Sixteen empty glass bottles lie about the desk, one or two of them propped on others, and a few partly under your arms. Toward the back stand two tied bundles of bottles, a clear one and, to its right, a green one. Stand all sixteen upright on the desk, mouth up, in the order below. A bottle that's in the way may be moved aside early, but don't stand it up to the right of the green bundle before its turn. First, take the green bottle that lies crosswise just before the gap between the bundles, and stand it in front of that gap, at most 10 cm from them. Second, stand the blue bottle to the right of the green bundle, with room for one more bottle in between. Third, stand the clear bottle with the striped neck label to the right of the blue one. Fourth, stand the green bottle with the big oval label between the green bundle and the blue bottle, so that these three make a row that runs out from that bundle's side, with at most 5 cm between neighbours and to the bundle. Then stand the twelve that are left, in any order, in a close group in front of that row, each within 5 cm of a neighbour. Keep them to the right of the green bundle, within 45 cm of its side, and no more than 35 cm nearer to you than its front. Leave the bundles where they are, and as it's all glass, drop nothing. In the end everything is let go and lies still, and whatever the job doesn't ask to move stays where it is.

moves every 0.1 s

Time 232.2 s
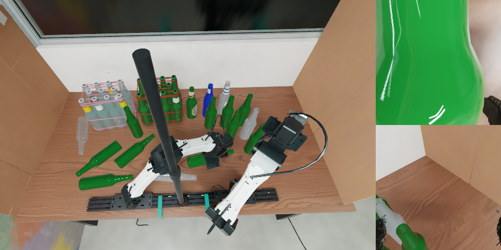C557 R596654345562537569575497434091 L524743354503600509525508403090

L503498504
L503498504
L503498504
L503498504
L503498503
L503498503
L503498503
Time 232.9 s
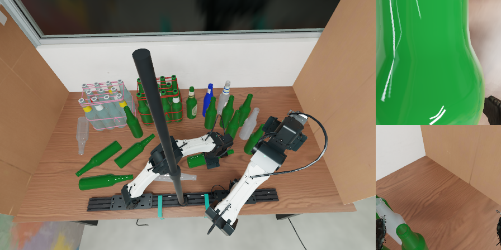C557 R596654345562537569575497434091 L524743354503599510524509403090

L502498502
L502499502
L502499502
L501499501
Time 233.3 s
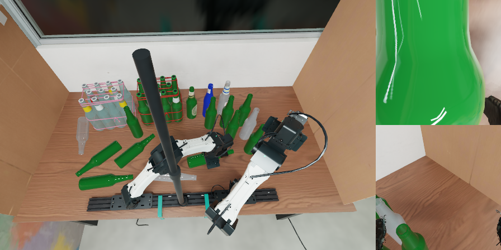C557 R596654345562537569575497434091 L524743354503599510524509403090

L501499501
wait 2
L500500501500500500460
L500500501500500500460
L500501500499500500460
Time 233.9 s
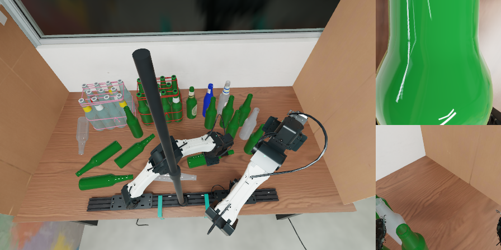C557 R596654345562537569575497434091 L524742355503599511524510403065

L500501499499500500460
L500501499499500500460
L500501499499500500460
L500493499
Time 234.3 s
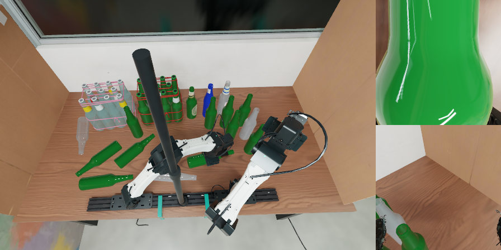C557 R596654345562537569575497434091 L524742355503599511524510403065

L500486498
L501477498
L502468498
L506460500502500496490
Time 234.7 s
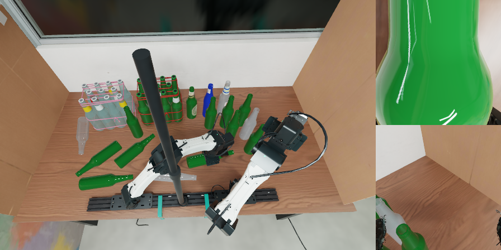C557 R596654345562537569575497434091 L524739354501600508523508403065

L508454501503500493490
L512452502505499487490
L517447503506499481490
L514450502506499482490
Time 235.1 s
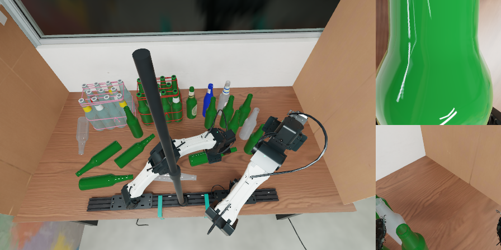C557 R596654345562537569575497434091 L527734355509599511524509403065

L505457499504499488490
L498469498503499493490
L497477498502499496490
L497477498502499496490
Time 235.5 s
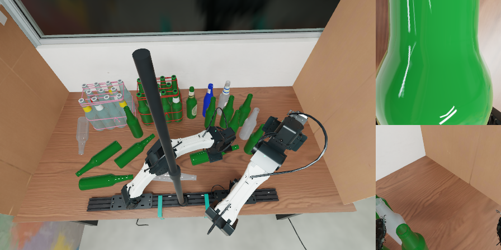C557 R596654345562537569575497434091 L528730355513598512524509403065

L499476499502499495490
L499477499502499495490
L499480499502499496490
L500487500502499497490
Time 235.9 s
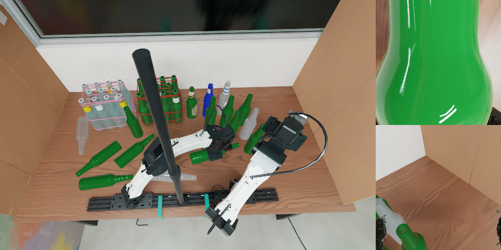C557 R596654345562537569575497434091 L528725355517598514525509404065

L499496500
L499502500
L500503500
L501502500
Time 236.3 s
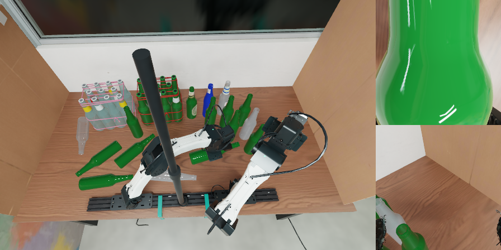C557 R596654345562537569575497434091 L527724354517598514526509404065

L501502500
hold
hold
hold
L507496501502500494490
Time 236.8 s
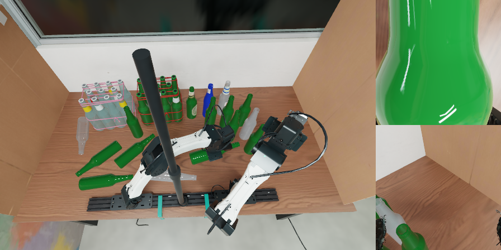C557 R596654345562537569575497434091 L528725355518597515526510404065

L514491503504499488490
L518484503505499482490
L520477502506499479490
L521475501506499478490
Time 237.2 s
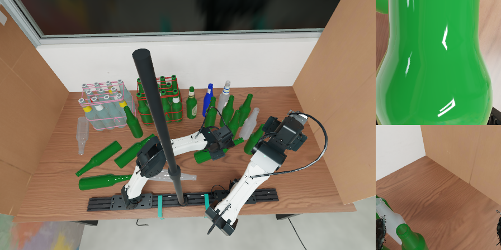C557 R596654345562537569575497434091 L534722357537590523529512405065

L521478500505499478490
L520481499504499479490
L520482499504499479490
L521481499505499478490
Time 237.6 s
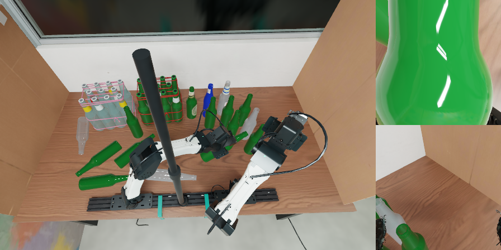C557 R596654345562537569575497434091 L541719359558575531535512407065

L521478500505500478490
L520478500505500478490
L521477499505500477490
L520479499505500477490
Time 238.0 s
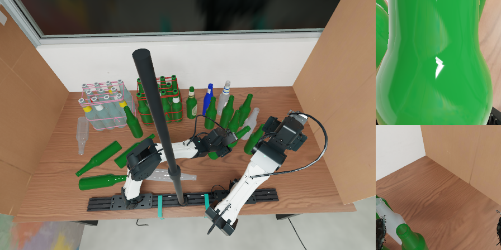C557 R596654345562537569575497434091 L548715362574555539540510409065

L520480498505500477490
L520480498505501478490
L520482498505501478490
L520490498505501479490
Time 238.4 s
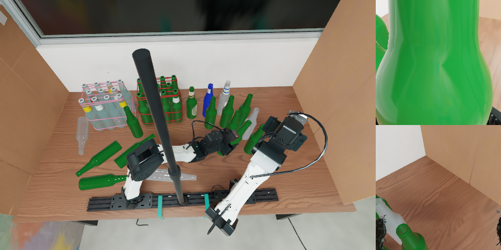C557 R596654345562537569575497434091 L553707363585530543543508410065

L520500499504500480490
L519518500503500483490
L518528502502500485490
L515539504501500489490
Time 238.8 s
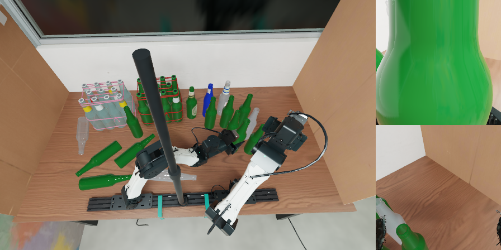C557 R596654345562537569575497434091 L560703364590501544544504410065

L512544505501500492490
L508538504500500496490
L506533502
L505524500
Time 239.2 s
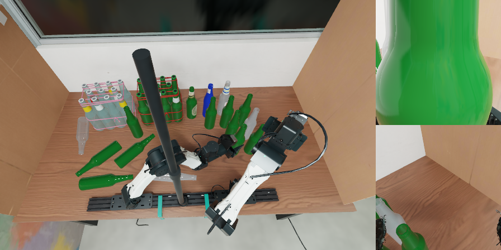C557 R596654345562537569575497434091 L562715365590495544544501410065

L505520499
L505522499
L504522500
L503520500
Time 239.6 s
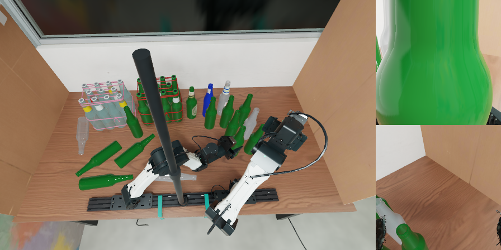C557 R596654345562537569575497434091 L562719365590494544544501410065

L503517500
L503517500
L503518500500500501490
L503517499
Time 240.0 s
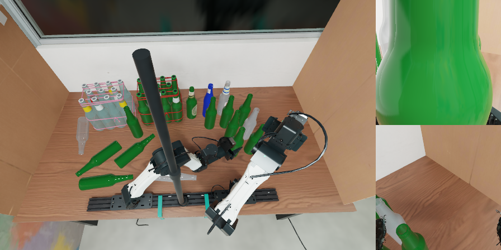C557 R596654345562537569575497434091 L562722365590494544544501410065

L503513499
L503511499
L503510499
L503511499
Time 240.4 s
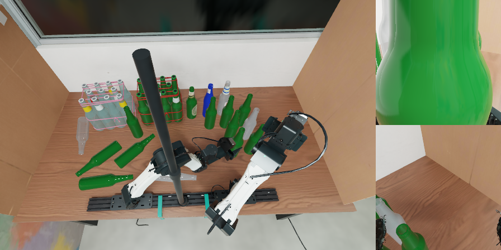C557 R596654345562537569575497434091 L562723365590494544544501410065

L503509500
L503509501
L502508501
L501508501
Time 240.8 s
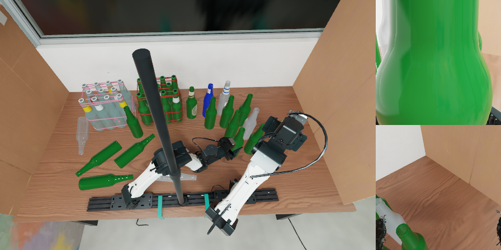C557 R596654345562538569575497434091 L563723366590492544544501410065

L500508501
L500508500
L499508500
L499507500
L499507500
L499507500
L499507500
L499507500
L499506500
L499506500
L499506500
L499506499
L499506499
L499506500
L499506500
L499505500
L499505499
L499505499
L499505500
L499505500
L499505500
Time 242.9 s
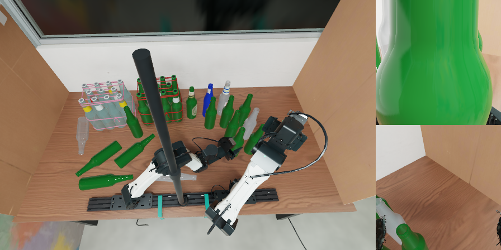C557 R596654345562538569575497434091 L563723366589492544544501410065

L500505499499500501527
L500505499499500501527
L499504500499500501522
L500483499501500497500
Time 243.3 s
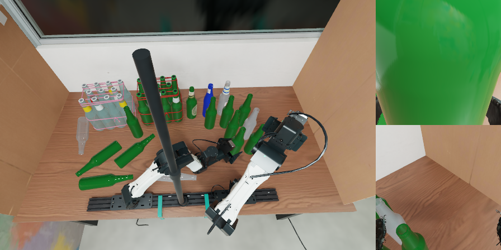C557 R596654345562538569575497434091 L562731366590499545545501410090

L502473500502500495500
L502474500502500495500
L495460495503500493500
L488448491504501491500
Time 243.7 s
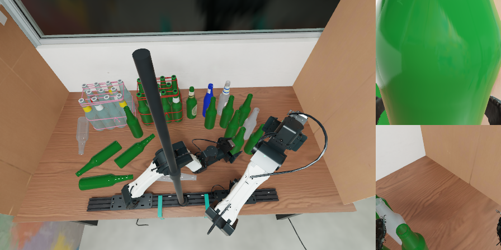C557 R596654345562538569575497434091 L561726365589496545545501411090

L478450485503501493500
L471462481502501496500
L469475480
L466482485498499499500
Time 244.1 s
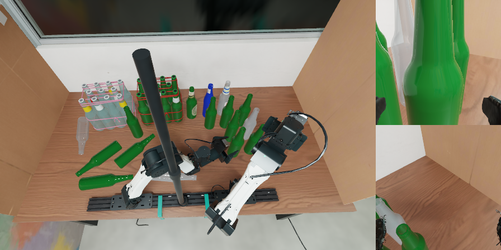C557 R596654345562538569575497434091 L552715359589493544544501410090

L463484491496496499500
L463483496495494498500
L461486502492491498500
L459491507489489499500
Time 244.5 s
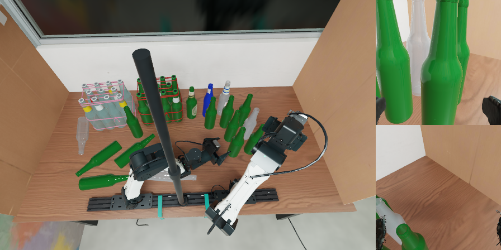C557 R596654345562538569575497434091 L540711356587495549549496413090

L459495509488488500500
L457495511486486499500
L454497513485484498500
L461497512487486497500
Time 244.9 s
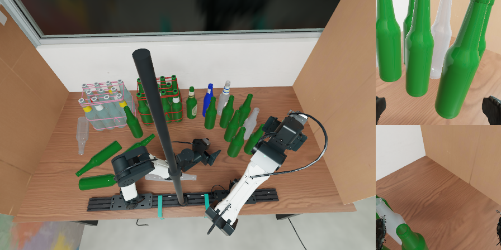C557 R596654345562538569575497434091 L528710355581504558558488420090

L460498512487485497500
L457502511485484498500
L463501510488485497500
L463499510488484495500
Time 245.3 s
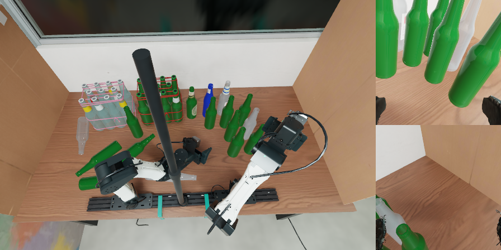C557 R596654345562538569575497434091 L515709356572512569569476432090

L458504510486483497500
L463504509488485497500
L463499509489483495500
L459505508487482497500
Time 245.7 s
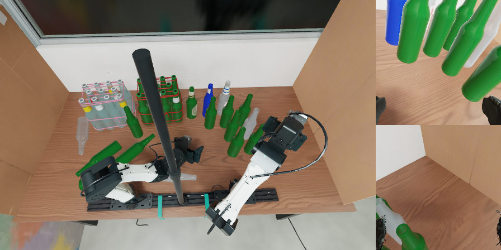C557 R596654345562538569575497434091 L504710356561522576578468446090

L464505508489484497500
L462502508490483495500
L459506507488482496500
L464505506490484497500
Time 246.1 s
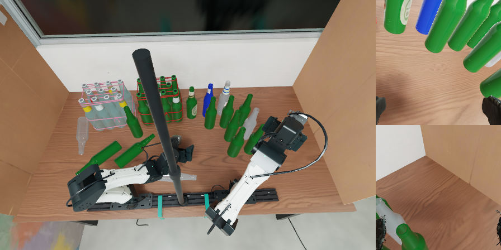C557 R596654345562538569575497434091 L494712356550531581585463461090

L463501506490483495500
L459503506488481496500
L467499506491483495500
L468492507493482492500
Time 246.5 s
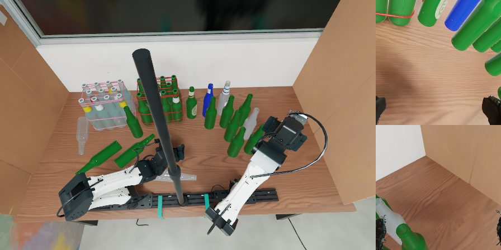C557 R596654345562538569575497434091 L481714355536542584589459482090

L464490507491481492500
L472486508494483492500
L473485507495483492500
L467491504492482494500
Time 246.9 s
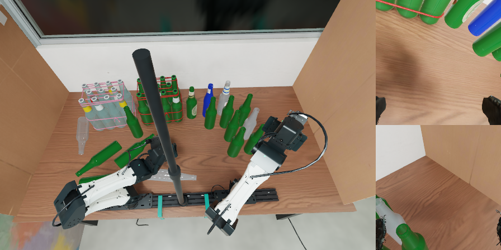C557 R596654345562538569575497434091 L470714354523550584590456502090

L470492504494484495500
L471489504494483494500
L467492501492482495500
L473492502494484495500
